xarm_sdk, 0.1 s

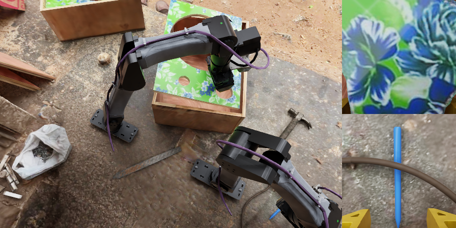R 10 -473 82, 26 -15 -95, -42 -91 3, 39. L 280 -79 211, 19 -10 -98, -73 -68 -7, 62. Camera -166 -124 866, 35 18 -92, 46 -89 0
right.set_servo_cartesian([9.6, -472.8, 82.2, 178.5, -17.4, -24.2])
right.set_gripper_position(352)
left.set_servo_cartesian([279.6, -79.2, 211.2, -175.7, -11.5, -48.0])
left.set_gripper_position(566)

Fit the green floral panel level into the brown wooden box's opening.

right.set_servo_cartesian([9.8, -472.8, 82.2, 178.5, -17.4, -24.2])
right.set_gripper_position(362)
left.set_servo_cartesian([283.5, -85.3, 211.9, -174.1, -17.1, -49.8])
left.set_gripper_position(196)
